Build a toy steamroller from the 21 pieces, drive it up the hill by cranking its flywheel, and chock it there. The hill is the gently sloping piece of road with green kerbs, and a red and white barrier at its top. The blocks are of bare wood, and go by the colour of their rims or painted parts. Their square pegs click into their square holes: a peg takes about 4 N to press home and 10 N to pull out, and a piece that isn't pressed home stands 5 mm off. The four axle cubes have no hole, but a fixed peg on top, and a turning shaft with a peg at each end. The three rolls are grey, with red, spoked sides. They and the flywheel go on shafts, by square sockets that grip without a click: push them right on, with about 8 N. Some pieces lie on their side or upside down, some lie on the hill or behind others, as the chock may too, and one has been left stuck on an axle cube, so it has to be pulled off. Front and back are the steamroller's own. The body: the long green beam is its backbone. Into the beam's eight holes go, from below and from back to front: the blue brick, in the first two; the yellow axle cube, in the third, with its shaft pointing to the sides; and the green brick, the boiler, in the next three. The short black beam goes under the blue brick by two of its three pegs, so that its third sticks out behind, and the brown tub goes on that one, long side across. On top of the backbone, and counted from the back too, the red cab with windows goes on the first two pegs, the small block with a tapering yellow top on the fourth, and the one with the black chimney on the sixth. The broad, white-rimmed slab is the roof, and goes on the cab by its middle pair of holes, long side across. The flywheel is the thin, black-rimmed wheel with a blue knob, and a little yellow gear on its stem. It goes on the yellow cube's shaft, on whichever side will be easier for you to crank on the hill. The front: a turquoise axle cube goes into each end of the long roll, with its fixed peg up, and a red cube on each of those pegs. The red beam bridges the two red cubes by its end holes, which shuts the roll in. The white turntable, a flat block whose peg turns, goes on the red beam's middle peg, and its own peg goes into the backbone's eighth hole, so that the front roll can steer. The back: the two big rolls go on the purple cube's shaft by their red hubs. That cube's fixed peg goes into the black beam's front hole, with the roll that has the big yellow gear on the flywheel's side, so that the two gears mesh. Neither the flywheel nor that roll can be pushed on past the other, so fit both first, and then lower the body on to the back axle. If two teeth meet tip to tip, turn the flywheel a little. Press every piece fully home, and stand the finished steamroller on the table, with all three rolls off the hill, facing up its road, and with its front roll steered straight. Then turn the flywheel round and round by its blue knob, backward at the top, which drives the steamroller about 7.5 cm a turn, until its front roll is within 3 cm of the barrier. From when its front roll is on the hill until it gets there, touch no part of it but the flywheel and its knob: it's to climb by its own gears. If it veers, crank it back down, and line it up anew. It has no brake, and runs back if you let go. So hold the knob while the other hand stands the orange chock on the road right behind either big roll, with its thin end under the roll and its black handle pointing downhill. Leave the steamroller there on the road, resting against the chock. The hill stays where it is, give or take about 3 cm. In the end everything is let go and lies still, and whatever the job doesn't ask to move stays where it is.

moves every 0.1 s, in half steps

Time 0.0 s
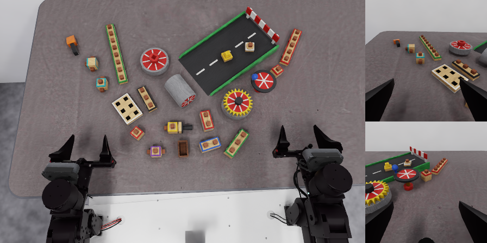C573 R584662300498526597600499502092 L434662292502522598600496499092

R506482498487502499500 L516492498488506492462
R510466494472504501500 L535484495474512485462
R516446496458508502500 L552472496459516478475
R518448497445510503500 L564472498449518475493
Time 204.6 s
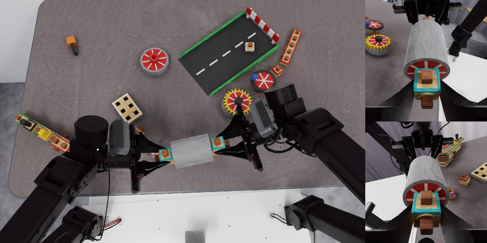C573 R520641280408533476486530594031 L492644274592539507518475405031

R529526508520490513490 L535516505517492510490
R531532507521490515490 L536520505517492510490
R531534507521490515490 L538522504517492510490
R529540503519490516490 L536528505516492508490
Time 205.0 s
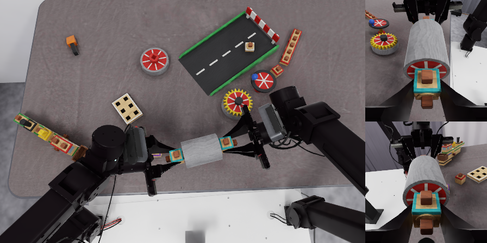C573 R526648282408529475480518596031 L498650275587546516524487404031

R527542502518490517490 L534532504518494508490
R524546501517492515490 L531538502516494507490
R522548500514492514490 L529540503515494505490
R517552500511494511490 L525548503512496502490
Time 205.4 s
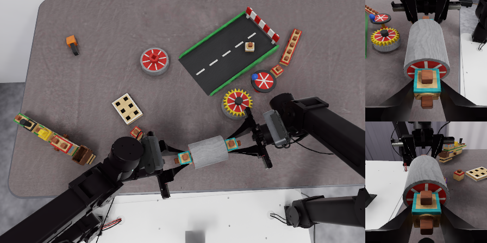C573 R530658283407526473474506596031 L503659275584549523528497404031

R514556498506496510490 L520552502509496501490
R507560497503498507490 L514554503506498500490
R503558497500500506490 L508554503
R499540498 L506538504
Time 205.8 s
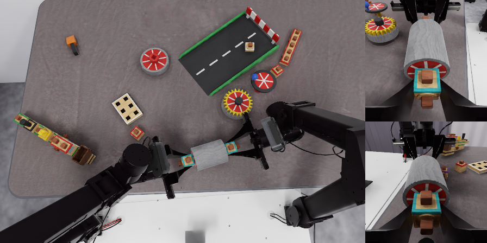C573 R532670283407524473472502596031 L505670275583550525529500404031

R499530498 L504528505506498498490
R499526498 L503524503
R500526496495502504490 L503524503
R500520496 L503518503
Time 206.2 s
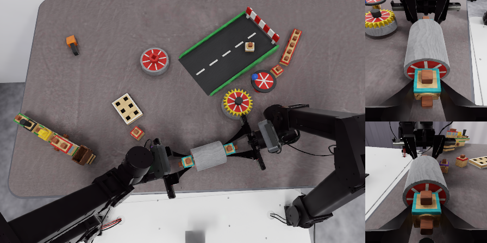C573 R532676284407524473472500596031 L505676275583550525529501404031

R498516496494502502490 L503514503
R498512496493502503490 L503512501
R498512494493502503490 L503512501
R500506494493502503490 L503506501
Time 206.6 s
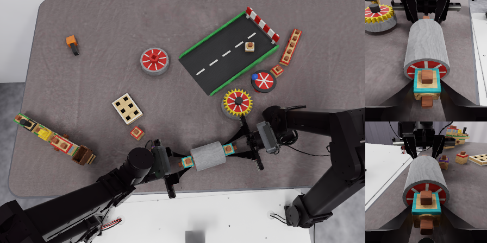C573 R532679284407524473472499596031 L505679275582550526530501404031

R500500496493502503490
R500496494493502503490 L502496499
R500502494493502503490 L504502498
R500508494492502501490 L504508498
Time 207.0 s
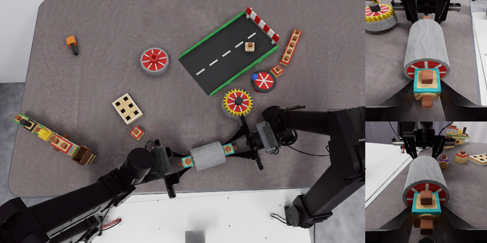C573 R532680284407524473472498596031 L505680275582550526530501405031

R500506494492502501490 L504506498
R500500494490502502490
R500496494490502502490 L502496499
R499496492490502502490 L503496497
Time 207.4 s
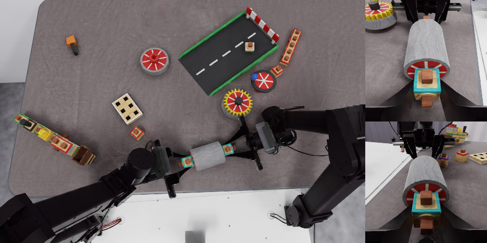C573 R532681284407524473472498596031 L505681276582550527530502405031

R499496492492502501490 L503496497
R500496494493502503490 L504496498
R500496496494500502490 L503496501
R498496496 L503496501
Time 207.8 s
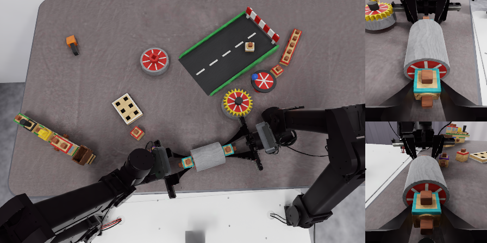C573 R532681284407524473472501596031 L505681275583550526529502404031

R498496496
hold
hold
hold
R500502500502498499490 L500502500499500503490
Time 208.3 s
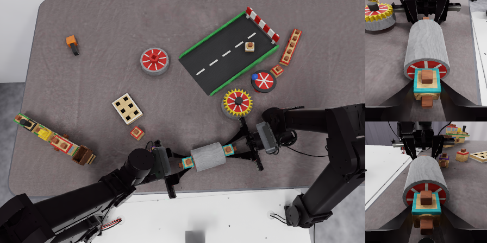C573 R532680284407523473473502596031 L505681275583549526529501404031

R500506500503494497490 L502504499496500506490
R499508498503494497490 L502506499
R500508496 L501506497
R500508496 L501506497
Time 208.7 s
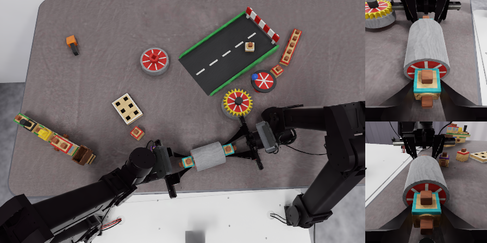C573 R532681284407524472471501596031 L505681275582552526530500405031

R500508496 L501506497
R500506496 L501504497
R498504496
R498504496
R498504496
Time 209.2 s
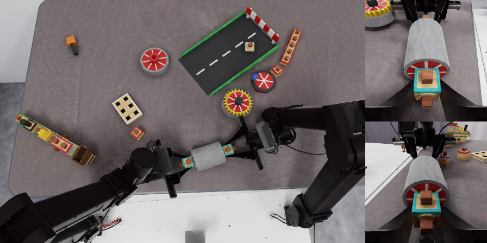C573 R532682284407524472471501596031 L505682275582552525530500405031

R498502496
R498502496
R498502496
hold
hold
R498502496
R498502496
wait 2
R498502496501498497522 L500500500502502499522
R498502496501498497522 L500500500502502499522
R501504497501498497519 L500500500500500500519
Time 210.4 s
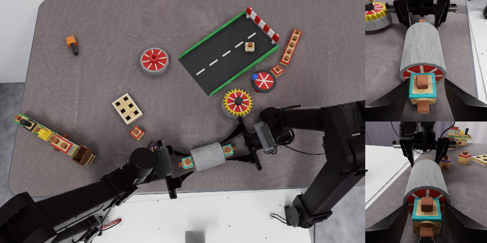C573 R531680283407522471470500595051 L506681274583550523527500404050

R509512501501500493500 L494506507
R508512499501498493500 L492508507500494504500
R506512498501498493500 L493506505
R504506498 L495504504
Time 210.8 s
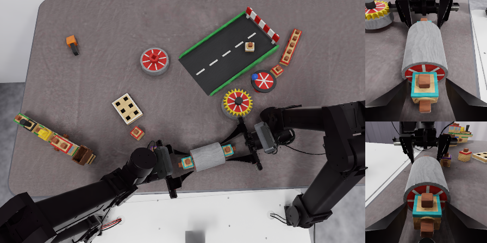C573 R532682283408524471470501595052 L506682275582551525529501404052

R502504499 L496502502
hold
hold
hold
R520494507 L479482496
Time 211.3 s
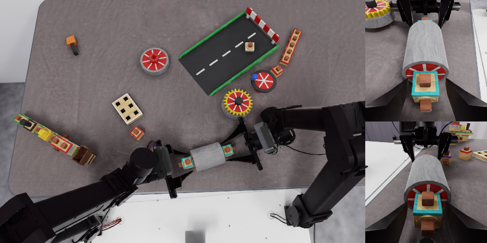C573 R532682284408525471470500595052 L505681275582552526529501404052

R540488514501502497500 L460464492
R557478507493498483500 L461448516497498503500
R562468494487492468500 L469446536491494510500
R555470486482496451500 L486442566490488513500
